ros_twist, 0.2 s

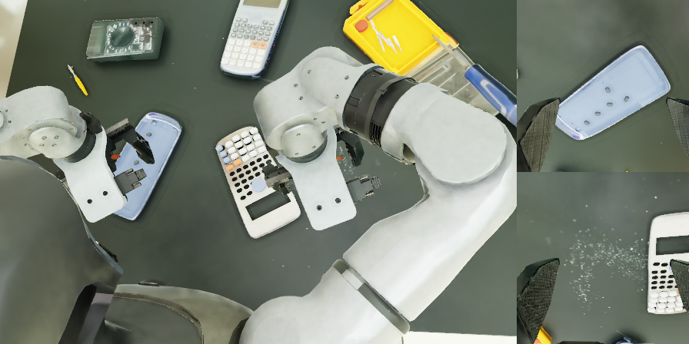R 225 -109 79, 0 -1 -100, -40 92 -1, 80. L 214 152 90, -1 0 -100, -50 87 1, 80. Camera 10 -214 702, 32 27 -91, 9 -96 -25

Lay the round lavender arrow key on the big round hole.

right_twist: {linear: {x: -0.016, y: -0.144, z: 0.030}, angular: {x: -0.03, y: 0.01, z: -0.01}}
right_gripper: {position: 0.080}
left_twist: {linear: {x: 0.000, y: 0.000, z: 0.000}, angular: {x: 0.00, y: 0.00, z: 0.00}}
left_gripper: {position: 0.080}
